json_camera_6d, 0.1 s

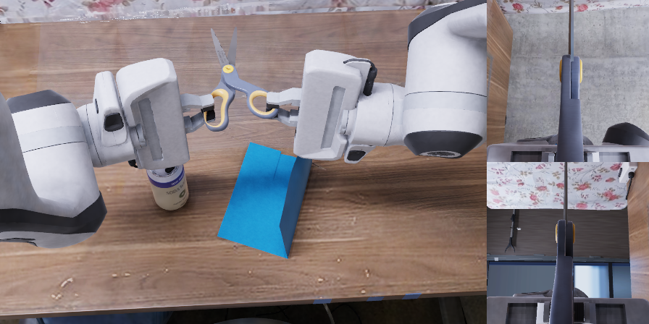R 43 -79 717, -99 -9 6, 1 54 84, 10. L -52 -75 716, 95 -25 17, 0 -54 -84, 12. Camera 863, 0 -54 -84
{"right": {"position": [0.043, -0.079, 0.717], "rotation": [0.108, -0.837, 0.536, 0.005, 0.540, 0.842], "gripper": 0.010}, "left": {"position": [-0.052, -0.075, 0.716], "rotation": [-0.299, -0.802, 0.517, 0.004, -0.543, -0.840], "gripper": 0.012}}

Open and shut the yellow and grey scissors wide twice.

{"right": {"position": [0.038, -0.077, 0.715], "rotation": [0.155, -0.832, 0.533, 0.004, 0.540, 0.841], "gripper": 0.000}, "left": {"position": [-0.048, -0.074, 0.715], "rotation": [-0.345, -0.789, 0.509, 0.003, -0.543, -0.840], "gripper": 0.000}}
